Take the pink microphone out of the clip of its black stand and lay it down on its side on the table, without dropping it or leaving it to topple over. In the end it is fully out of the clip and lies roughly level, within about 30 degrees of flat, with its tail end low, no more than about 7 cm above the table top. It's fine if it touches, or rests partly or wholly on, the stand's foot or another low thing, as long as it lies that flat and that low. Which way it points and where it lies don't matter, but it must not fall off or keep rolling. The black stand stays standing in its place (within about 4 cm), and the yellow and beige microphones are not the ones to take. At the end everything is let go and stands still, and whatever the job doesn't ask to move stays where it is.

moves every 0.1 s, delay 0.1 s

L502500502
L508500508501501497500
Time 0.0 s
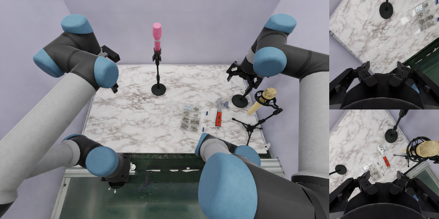C560 R588636360500600501574500433085 L435636358501600499576499435085

L517499516503501493500
L528498527505502488500
L538496539507503483500
L547494550509505479500
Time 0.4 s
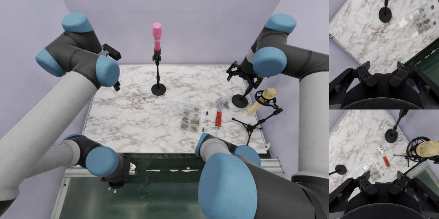C560 R588635360500600501574501433085 L439636361506600501575497434085

L554490560512507475500
L559486568515509472500
L561482574517510470500
L560477577520512469500
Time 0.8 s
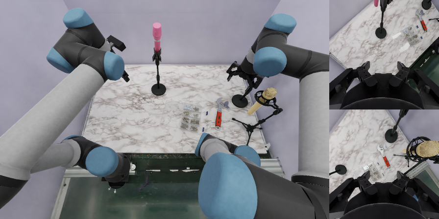C560 R588635360500600501574501433085 L451633375525596510570489430085

L558473577522514468500
L553469575525515469500
L547467570526516470500
L541466564528516472500
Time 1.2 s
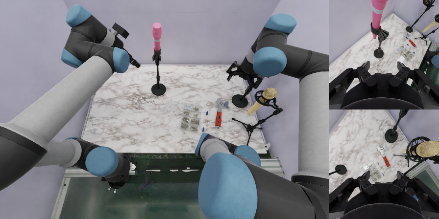C560 R588635360500600501574501433085 L465627394551583522559486420085

L534466556528517474500
L527468547528516477500
L520471538527516479500
L514476530525514482500
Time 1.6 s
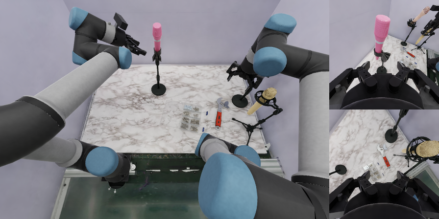C560 R588635360500600501574501433085 L474619408571563531545494411085

L510480523522512486500
L506485516518510489500
L504490511513507492500
L502494507508505495500
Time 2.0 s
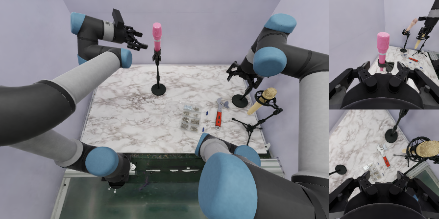C560 R588635360500600501574501433085 L477613414581547534535507407085

L501498504504503497500
L500500502
hold
hold
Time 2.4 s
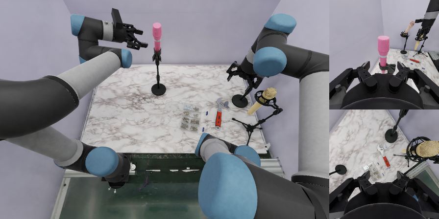C560 R588635360500600501574501433085 L477612415584543534532511406085

hold
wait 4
L505503502
L509507504
L513510506501500501500
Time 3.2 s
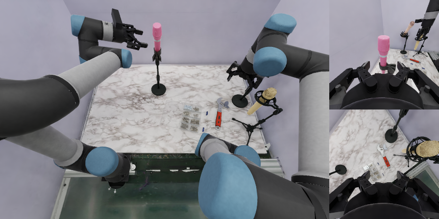C560 R588635360500600501574501433085 L477613416584543533532511406085

L517512507
L519513508
L520513508
L521513508
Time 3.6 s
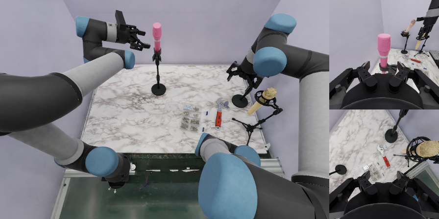C560 R588635360500600501574501433085 L480615418584543534532512406085

L521513508501500500500
L521512508
L521512508
L521511508501500500487
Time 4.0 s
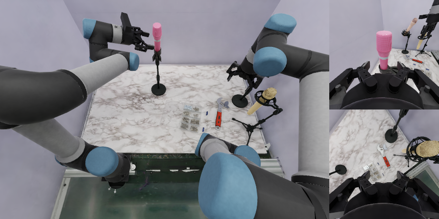C560 R588635360500600501574501433085 L485618420584543534532512406085

L520510508501500500487
L518508506500500500474
L515507505500500500474
L511505503500500500460
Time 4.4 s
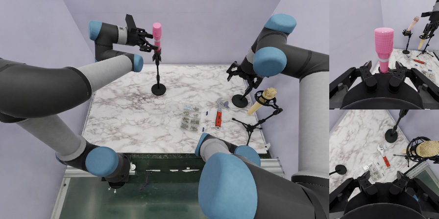C560 R588635360500600501574501433085 L489621422584543534532513406073

L508503502500500500460
L505501501500500500460
L503500501500500500460
L502500500500500500460
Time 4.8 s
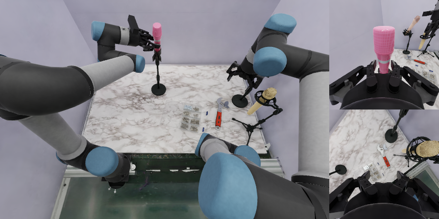C560 R588635360500600501574501433085 L491622422584543534532513406040

L502500500500500500467
L502500500500500500468
L501500500500500500468
hold
